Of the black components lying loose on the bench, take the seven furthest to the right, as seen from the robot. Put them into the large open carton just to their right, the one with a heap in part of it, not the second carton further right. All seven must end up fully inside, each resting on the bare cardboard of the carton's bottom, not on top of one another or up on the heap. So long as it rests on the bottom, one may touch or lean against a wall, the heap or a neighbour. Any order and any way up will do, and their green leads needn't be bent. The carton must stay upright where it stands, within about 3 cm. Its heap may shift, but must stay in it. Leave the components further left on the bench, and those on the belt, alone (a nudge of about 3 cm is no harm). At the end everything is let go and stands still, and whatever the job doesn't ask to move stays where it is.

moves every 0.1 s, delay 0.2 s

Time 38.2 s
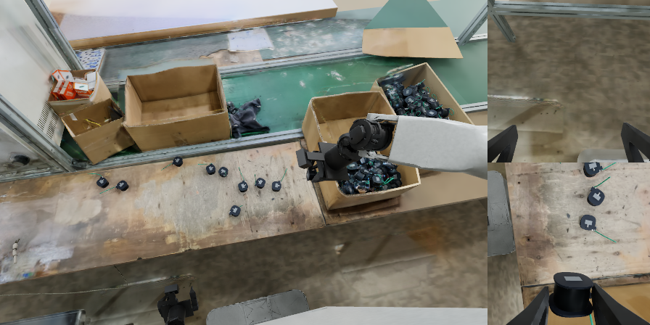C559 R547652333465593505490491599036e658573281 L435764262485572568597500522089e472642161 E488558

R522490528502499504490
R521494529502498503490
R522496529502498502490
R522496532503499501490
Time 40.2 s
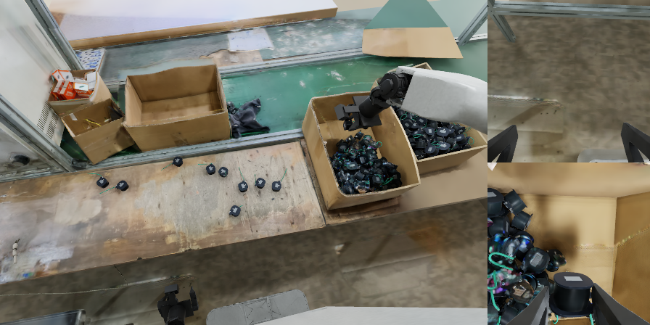C559 R587662385482596520482477596035e652571289 L435764262485572568597500522089e472642161 E488558

R514519524503500496490
R514521522502499497490
R514522521
R515523521
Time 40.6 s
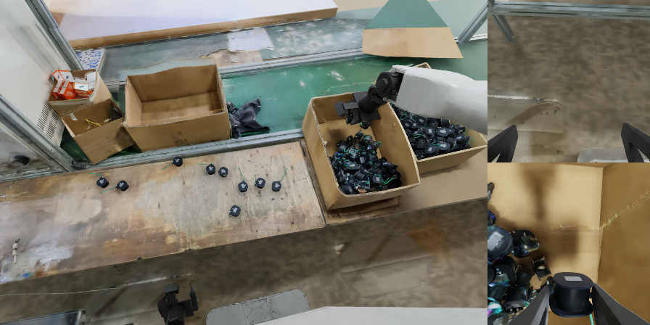C559 R593668397487596525481473594035e646574294 L435764262485572568597500522089e472642161 E488558

R514523522
R513523522
R512524520
R511525519
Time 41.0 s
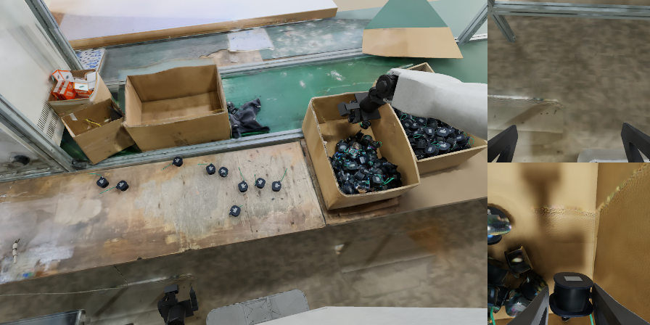C559 R600677406488596526480473594035e639579299 L435764262485572568597500522089e472642161 E488558

R509525516
R507525514
R503521510
R500518507
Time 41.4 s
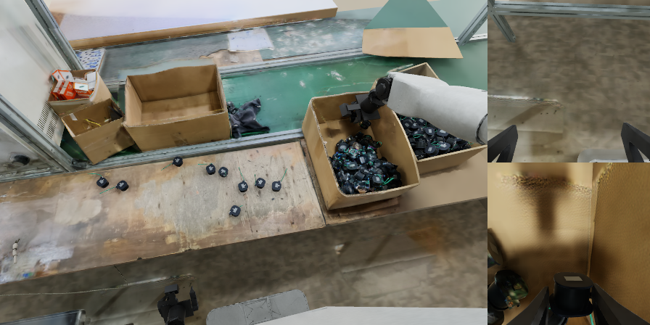C559 R606687413489596526480472594035e630585304 L435764262485572568597500522089e472642161 E488558

R497513503
R498511502
R498506500500499500514
R500501500500499500508
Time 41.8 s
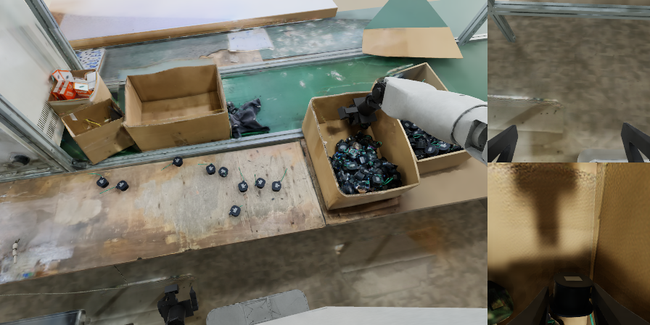C559 R607694416489596526480473594035e622590306 L435764262485572568597500522089e472642161 E488558

R499499500500499500507
Re499503498
hold
R500501497
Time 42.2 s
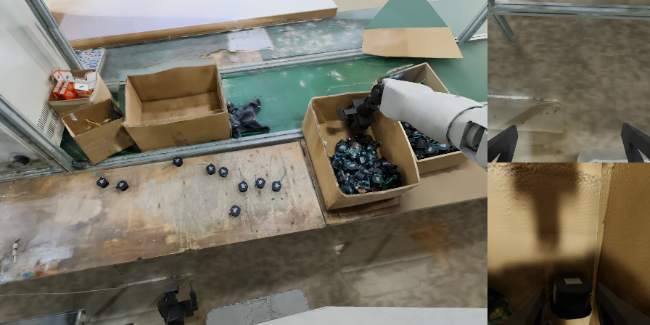C559 R606695416489596526480472594042e620591306 L435764262485572568597500522089e472642161 E488558

R501491495
R501477496
R504461495499502502500
R507449497498504503500
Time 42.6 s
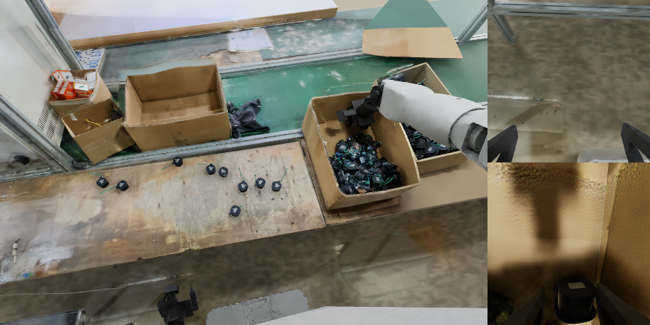C559 R605695414488596525478473594042e623590305 L435764262485572568597500522089e472642161 E488558

R508452495496507506500
R504460492494509509500
R502468490493509510500
R501473488493508510500
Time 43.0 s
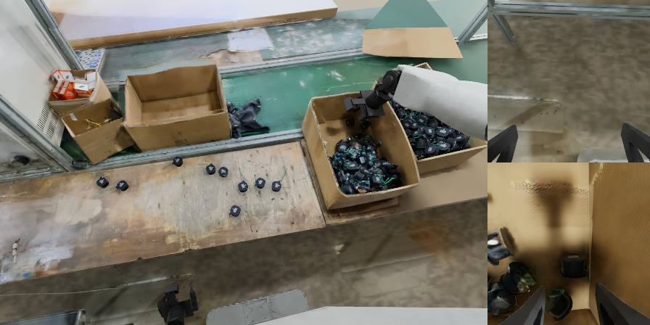C559 R606679411483597520487478597042e634583302 L435764262485572568597500522089e472642161 E488558

R501473490494509511500
R502472492494510512500
R505471492494511511500
R505471493494511511500
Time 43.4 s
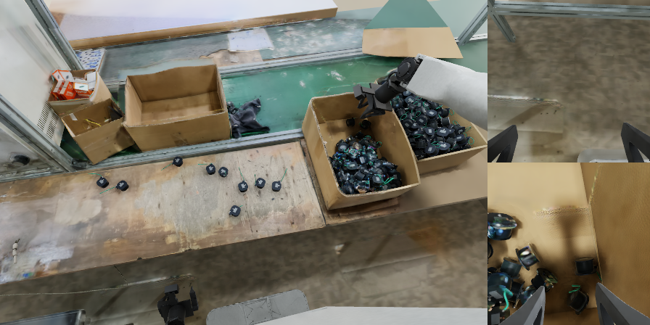C559 R605669406469594512501488599042e639579299 L435764262485572568597500522089e472642161 E488558

R503467493495510511500
R503464494496510511500
R503476496498506507500
R506490499
